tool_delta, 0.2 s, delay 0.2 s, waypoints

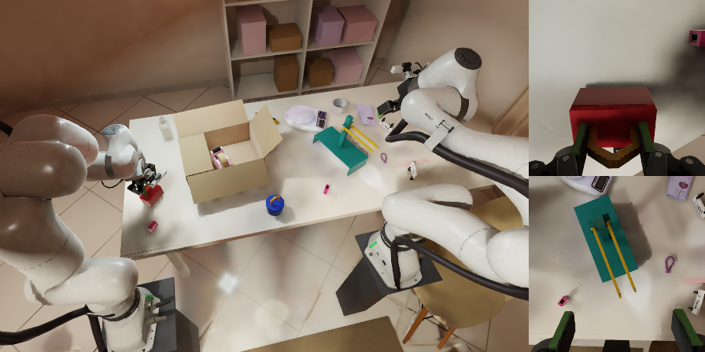R 448 692 775, -12 89 43, 97 0 25, 85. L -484 999 655, 1 100 -2, -41 -1 -91, 45. Camera 1084, 0 81 59, 100 0 0

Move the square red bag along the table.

L485496511501497499460
